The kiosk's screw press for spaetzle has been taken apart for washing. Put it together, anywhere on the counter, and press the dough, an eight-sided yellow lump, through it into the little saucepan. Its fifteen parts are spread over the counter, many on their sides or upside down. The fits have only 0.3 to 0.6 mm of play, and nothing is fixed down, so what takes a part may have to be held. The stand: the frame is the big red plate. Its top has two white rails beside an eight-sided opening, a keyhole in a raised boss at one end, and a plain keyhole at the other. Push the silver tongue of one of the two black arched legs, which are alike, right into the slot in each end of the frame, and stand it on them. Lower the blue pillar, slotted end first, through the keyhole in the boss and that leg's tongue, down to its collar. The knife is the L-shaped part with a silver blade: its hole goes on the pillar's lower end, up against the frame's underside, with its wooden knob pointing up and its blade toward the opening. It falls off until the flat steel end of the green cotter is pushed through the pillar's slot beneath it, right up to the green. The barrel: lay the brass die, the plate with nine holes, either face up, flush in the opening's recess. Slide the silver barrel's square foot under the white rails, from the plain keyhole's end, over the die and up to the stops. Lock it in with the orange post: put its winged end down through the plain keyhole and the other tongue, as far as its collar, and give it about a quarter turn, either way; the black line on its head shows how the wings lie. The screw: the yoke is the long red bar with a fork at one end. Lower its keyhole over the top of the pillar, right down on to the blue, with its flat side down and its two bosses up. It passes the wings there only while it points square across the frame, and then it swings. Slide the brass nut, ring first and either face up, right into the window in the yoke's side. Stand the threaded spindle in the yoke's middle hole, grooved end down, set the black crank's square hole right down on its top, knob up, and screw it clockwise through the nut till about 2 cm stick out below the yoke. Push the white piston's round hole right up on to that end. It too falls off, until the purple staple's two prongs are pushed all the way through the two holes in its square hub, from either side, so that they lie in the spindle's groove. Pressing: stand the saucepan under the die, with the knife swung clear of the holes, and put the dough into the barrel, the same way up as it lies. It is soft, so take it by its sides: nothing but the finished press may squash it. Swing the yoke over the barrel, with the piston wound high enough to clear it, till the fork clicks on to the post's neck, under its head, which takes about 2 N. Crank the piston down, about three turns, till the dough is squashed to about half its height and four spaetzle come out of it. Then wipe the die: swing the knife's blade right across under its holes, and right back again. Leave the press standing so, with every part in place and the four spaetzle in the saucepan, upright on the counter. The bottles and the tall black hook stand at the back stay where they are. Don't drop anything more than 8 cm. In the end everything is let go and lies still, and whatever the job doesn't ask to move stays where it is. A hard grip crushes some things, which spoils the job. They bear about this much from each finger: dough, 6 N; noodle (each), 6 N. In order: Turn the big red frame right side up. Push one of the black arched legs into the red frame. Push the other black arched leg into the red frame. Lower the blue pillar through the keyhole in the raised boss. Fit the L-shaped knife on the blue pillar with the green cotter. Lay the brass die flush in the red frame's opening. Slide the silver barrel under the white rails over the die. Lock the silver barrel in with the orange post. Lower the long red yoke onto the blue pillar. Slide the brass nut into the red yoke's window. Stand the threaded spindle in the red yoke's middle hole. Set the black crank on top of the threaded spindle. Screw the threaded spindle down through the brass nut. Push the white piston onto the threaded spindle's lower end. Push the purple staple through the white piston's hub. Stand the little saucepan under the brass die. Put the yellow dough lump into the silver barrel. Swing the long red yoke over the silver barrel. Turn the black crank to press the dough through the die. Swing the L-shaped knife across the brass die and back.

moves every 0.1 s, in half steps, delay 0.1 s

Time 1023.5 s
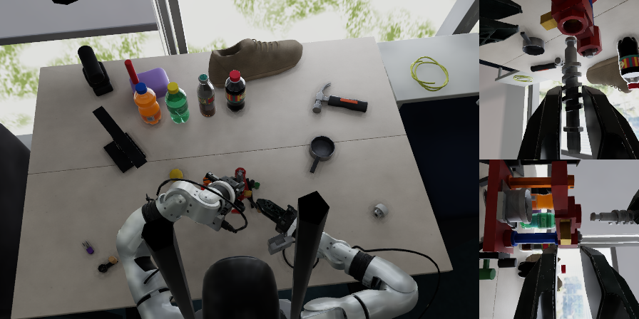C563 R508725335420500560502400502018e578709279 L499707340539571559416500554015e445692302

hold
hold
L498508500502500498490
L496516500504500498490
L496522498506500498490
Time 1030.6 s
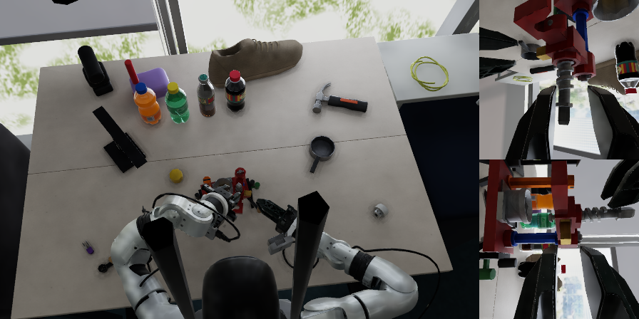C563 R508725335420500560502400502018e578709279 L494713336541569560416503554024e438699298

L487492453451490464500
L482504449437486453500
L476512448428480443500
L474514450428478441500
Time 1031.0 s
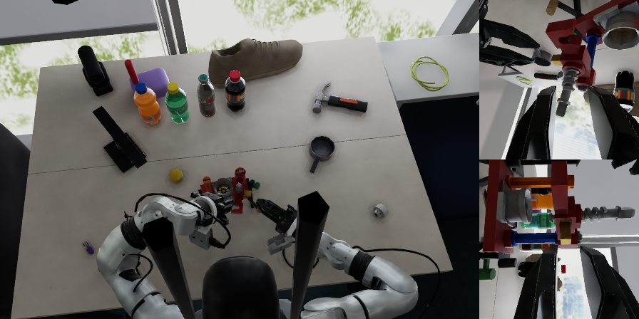C563 R508725335420500560502400502018e578709279 L490714329551575542416535540024e433699292

L469514454430474439505
L467512457432472439505
L459510463436466437505
L454508469438464437500
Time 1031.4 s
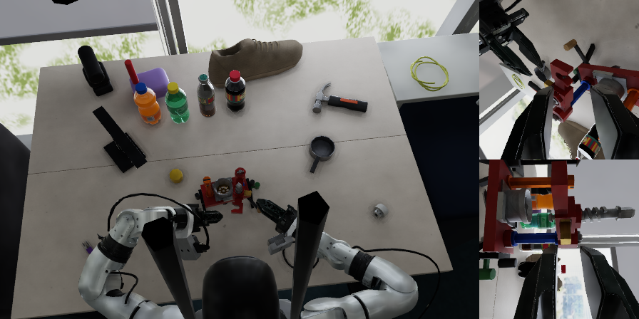C563 R508725335420500560502400502018e578709279 L483719321570568523430572501029e425703280

L448508474442460440500
L445506478444458440500
L435510481446454442500
L429510485448450442505
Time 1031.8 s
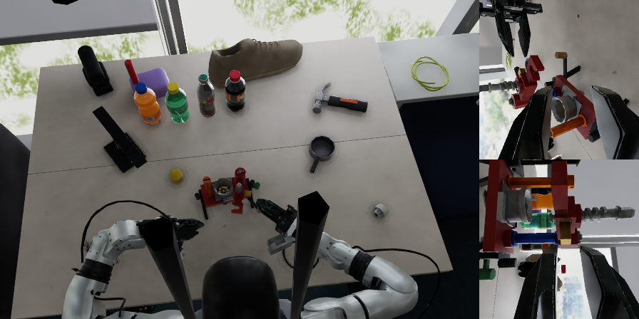C563 R508725335420500560502400502018e578709279 L472724317583550522463581456030e420702266

L421514488450446446506
L415518490454444448500
L407524489456440451500
L399530486455436453500
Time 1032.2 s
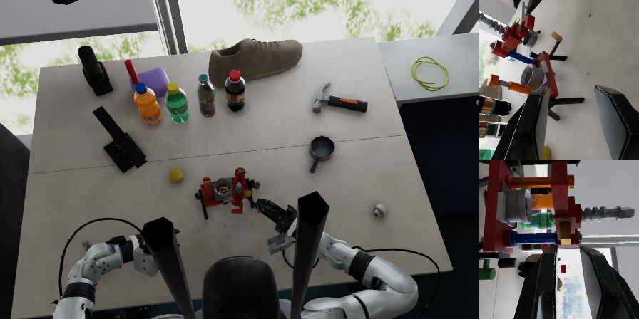C563 R508725335420500560502400502018e578709279 L457730313586534538506567426035e419699257

L389540480453432456505
L384546475453430460505
L376552469454426465500
L373558460454424467500
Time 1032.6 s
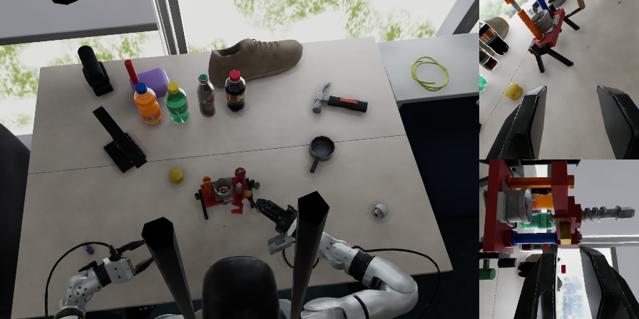C563 R508725335420500560502400502018e578709279 L438738308573529562550538422039e420699252

L371560454456422471500
L371560450456422473500
L383558449459428479500
L394554448463432483500
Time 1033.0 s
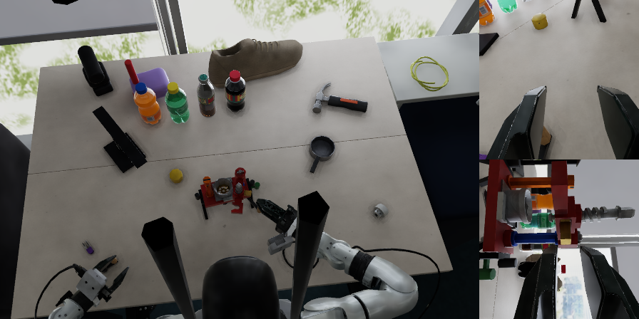C563 R508725335420500560502400502018e578709279 L418747301546535581584511447039e420700247

L415550454469442488500
L429546459471446492500
L452538470476458494500
L468534476478468494500
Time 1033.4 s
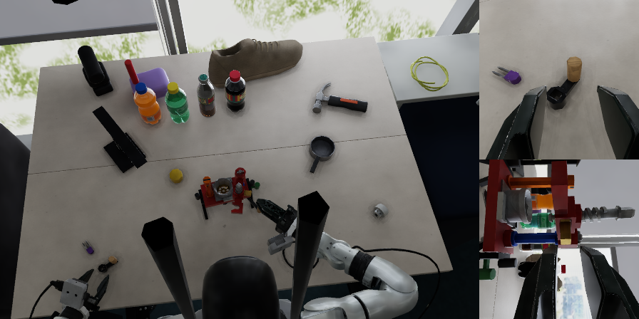C563 R508725335420500560502400502018e578709279 L406754296523545586597500474039e421700245

L481522483486482497500
L489518481488490499500e503498490
L493514481490496501500
L495510484492498501500
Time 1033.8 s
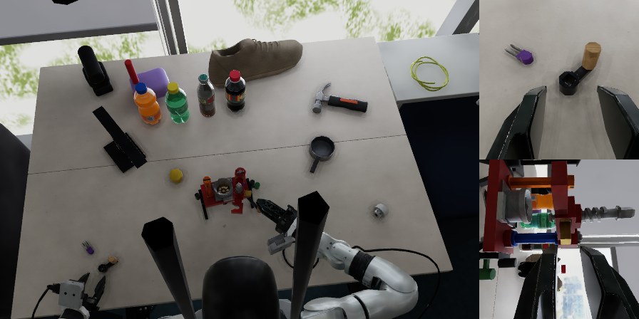C563 R508725335420500560502400502018e578709279 L405755296517548586598497482039e421699244

L495508486494500502500
L495510482494498502500
L497508484494498502500
L499506490
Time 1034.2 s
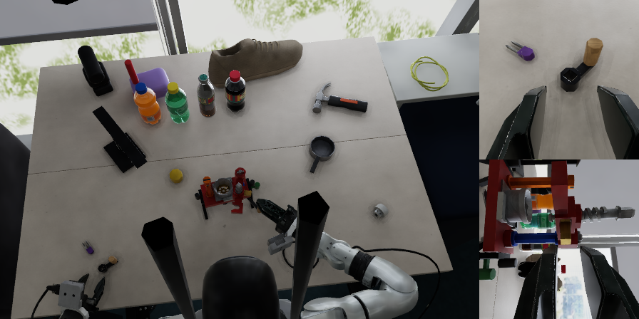C563 R508725335420500560502400502018e578709279 L404756295516550585598498482039e421699244

L500502496
hold
hold
L501508508
L503516516
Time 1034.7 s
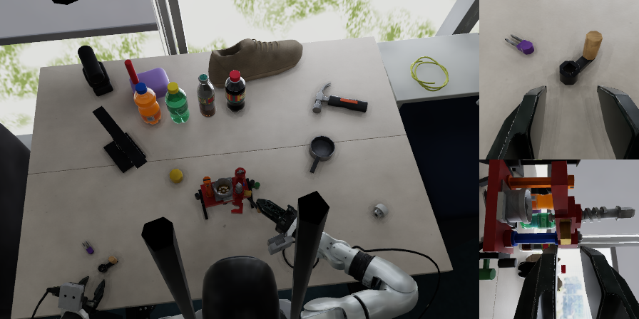C563 R508725335420500560502400502018e578709279 L404757295517550585598498482039e421700244

L503524518500498502500
L503526514
L503522510
L501516510
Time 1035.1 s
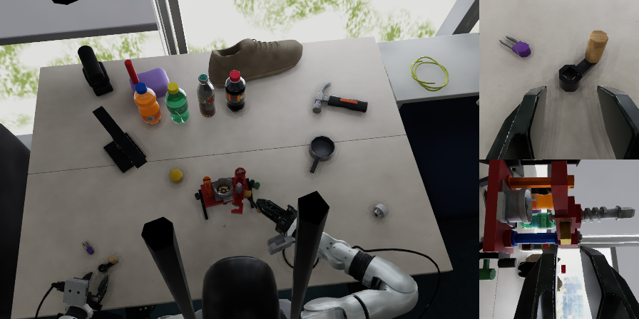C563 R508725335420500560502400502018e578709279 L405760298516550585598499483039e421702244

L501514510
L501512512
L501510510
L501508510
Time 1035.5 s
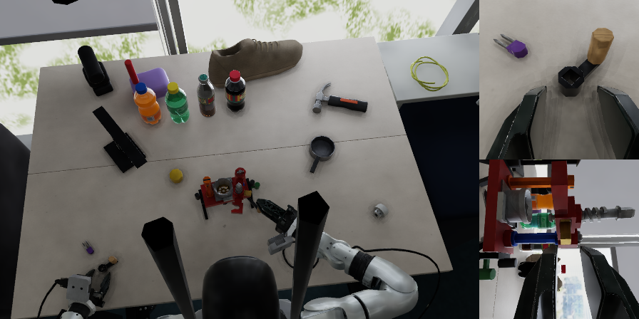C563 R508725335420500560502400502018e578709279 L405762300516551585598499483039e421704245

L501508510
L501506508500498500460
L500504502500498500460
L500500502502498500474
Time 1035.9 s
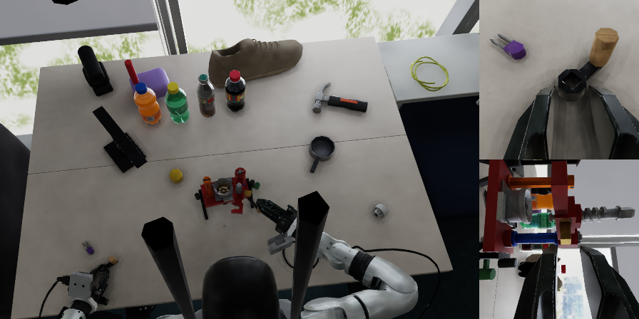C563 R508725335420500560502400502018e578709279 L405763301515551585599499483020e421705245

L502500502502498500481
L502500502502500500481
L502500502500500498481
hold
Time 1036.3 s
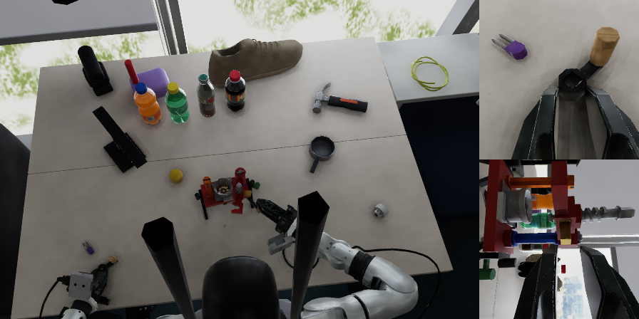C563 R508725335420500560502400502018e578709279 L405763301515550585599499484020e421705245

hold
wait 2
R489502491502498500510 L500486500
R475506482504496500510 L502474502
R464508475506496498514 L513458515505506492490
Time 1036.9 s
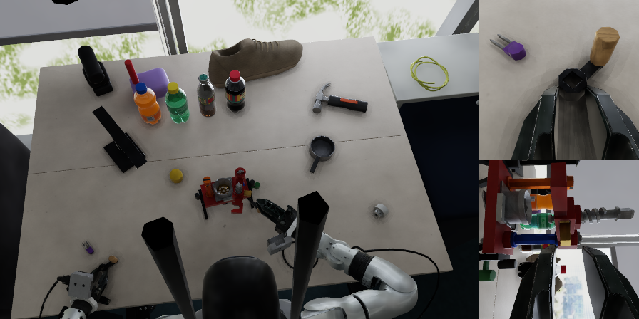C563 R506725334420498559503400501026e578710279 L406762300516553584599498483020e421703246

R458510475506496498509 L522450530509512485490
R465508485504496498505 L545442541508520477490
R472506496 L561438547506524474490
R486504501 L588428559506532472490
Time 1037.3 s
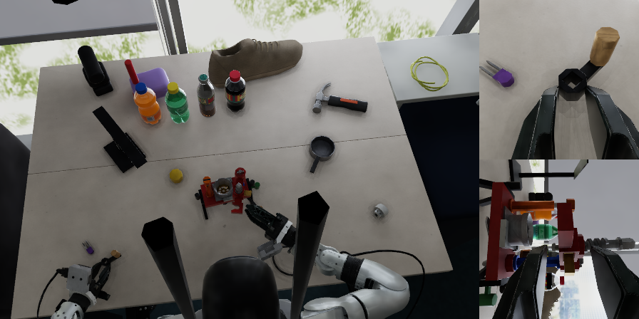C563 R500726331418497557503400499034e576714280 L412754306530549582595487473020e420697249

R492502501 L603420566508536471490
L617414569508542473490
L621414567508544475490
L626414565509546481490e501492516
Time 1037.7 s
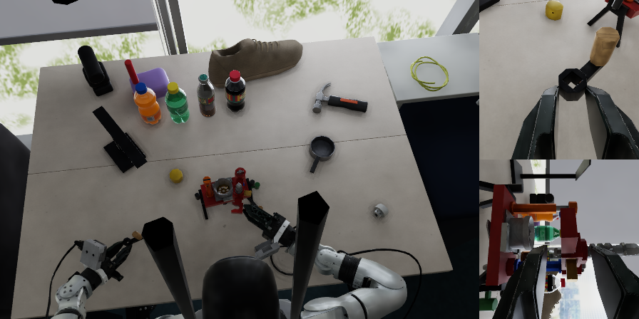C563 R499727332418498558503400500034e575715281 L431741317556540573583474451020e420690256

L626414561509546485490e496522506
L626416555508550495490
L625418551506552500490
L622440537499550508490
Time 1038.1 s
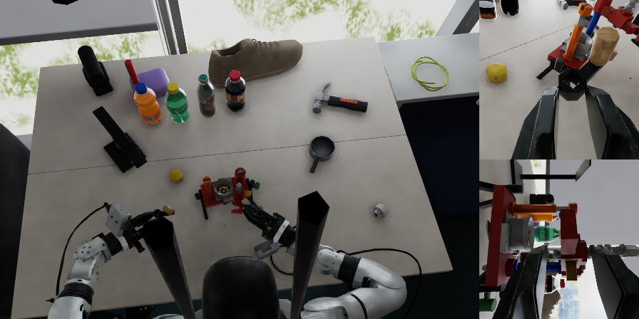C563 R499727331418498557502400499034e575715281 L453722330578527557563474427020e420694262

L618450529497548512490
L612452528499544520490
L608448530504542522490
L598448529510536527490
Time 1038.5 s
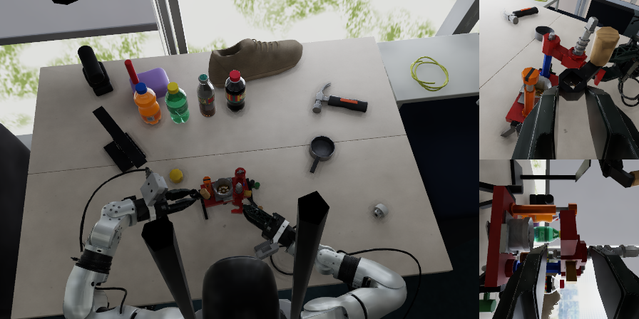C563 R499727331418498557502400499034e575715281 L476710336589532531539480410020e424699278

L590454527510532527490
L576462524512524527490
L569466521516520525490
L555482512518516523490
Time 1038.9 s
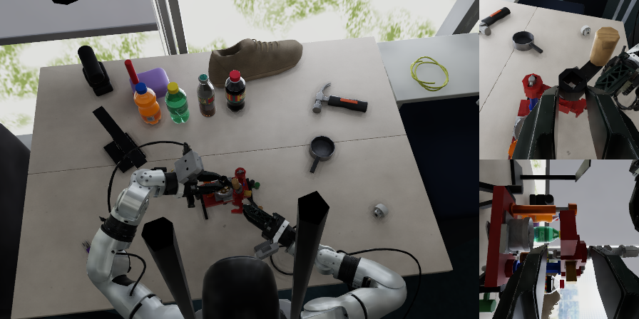C563 R499727331418498557502400499034e575715281 L491704340588544517524489404020e432695293

L546490507518514521490
L528500502517510515490
L516502499515506509490
L508494499514504503490
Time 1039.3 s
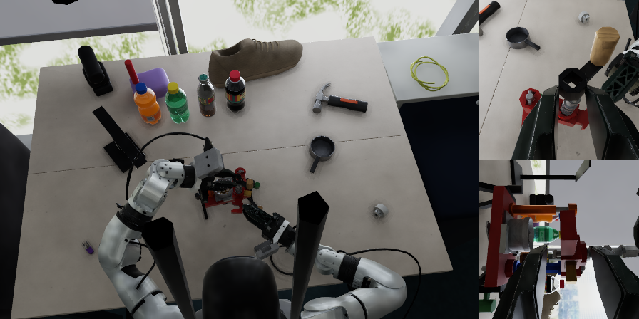C563 R499727331418498557502400499034e575715281 L495706341584552514519496402020e437693297

L508486499512504501490
L506482502510502501490
L506482502510502501490
L506480502510502499490
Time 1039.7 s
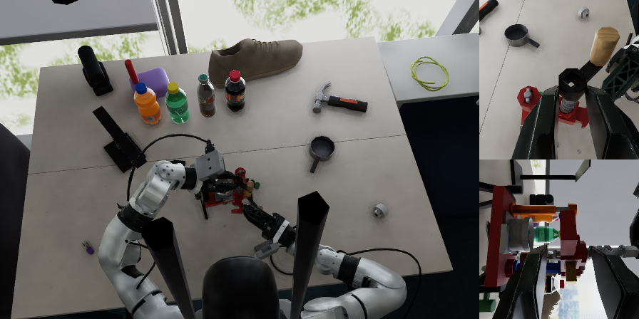C563 R499727331418498557502400499034e575715281 L496707340584553514519497402020e437693297

L506480502510502499490
L506482500508502499490
L504486500506502498490
L502492500
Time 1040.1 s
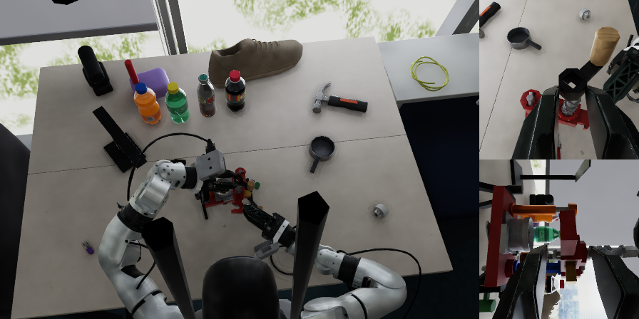C563 R499727331418498557502400499034e575715281 L496705341584552515518500402020e437693297

L502496500
hold
hold
hold
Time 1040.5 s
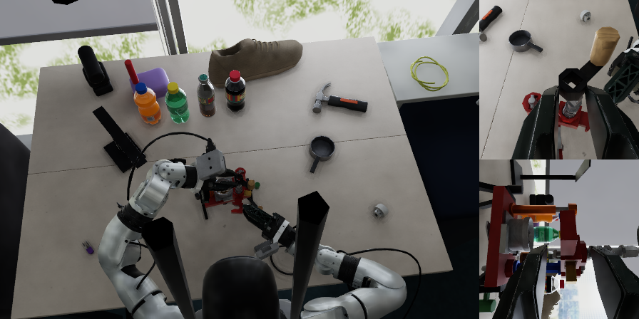C563 R498727331418498557502400499034e574715282 L496704341584552516517501402020e437693297

hold
R492500505502500498500
R483500509
R485502509
R489504509
R491504511
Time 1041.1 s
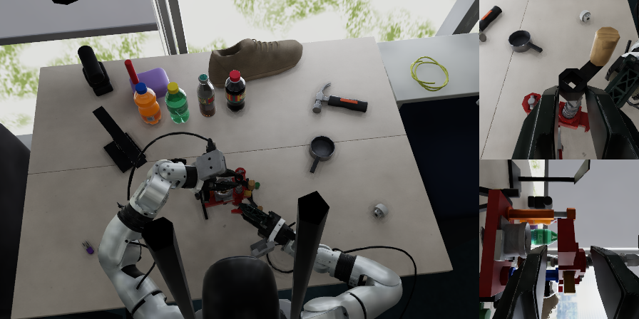C563 R496726333418497557502400498034e573717283 L496704341584552516517501402019e437693297

R487502511
R491504509
R491504509
R493502510
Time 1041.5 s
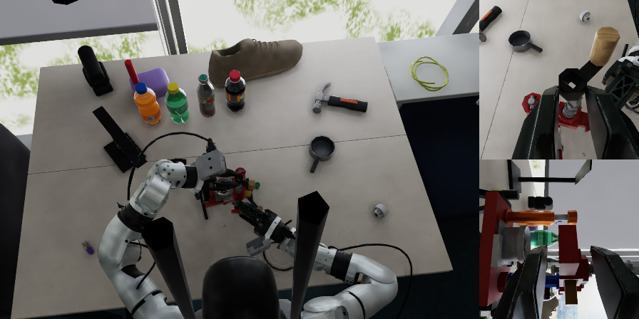C563 R494726334418497557502400498034e572718285 L496704341584552516517501402019e437693297

R495502508502502498466
R500502504502502498466
R500502502502500500480
R500500502500500500489
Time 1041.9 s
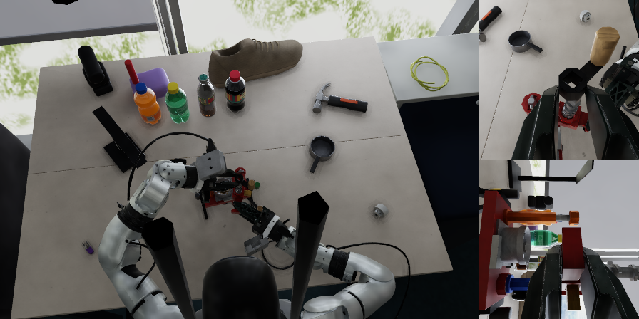C563 R493727335418497557501400497012e571718285 L496704341584552516517501402019e437693297

R500500502500500500489
R502500502500500500489
hold
hold
